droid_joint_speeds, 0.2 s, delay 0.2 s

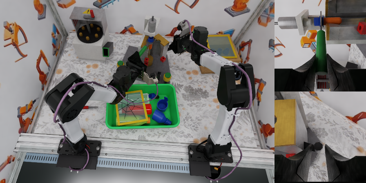R joints 11 117 83 12 -26 -9, 553 -136 151, 74 57 -36, 61 -79 0, 27. L joints -39 101 42 60 -11 91, 418 54 204, 88 -47 0, 0 0 -100, 20. Camera -131 35 850, 47 1 -88, 5 -100 1

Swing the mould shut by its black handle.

[-0.04, -0.15, -0.17, -0.23, -0.56, -0.33, 0.96, 0.00, 0.00, 0.00, 0.00, 0.00, 0.00, 0.96]
